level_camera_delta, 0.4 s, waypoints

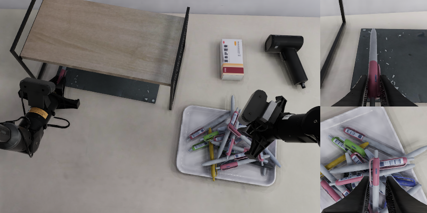R 209 767 249, -41 87 26, 54 1 84, 19. L -284 840 409, 19 38 91, 98 0 -21, 13. Camera 877, 0 93 37, 100 0 0

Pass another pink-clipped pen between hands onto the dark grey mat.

R483538509500500500501 L511517535500500499487
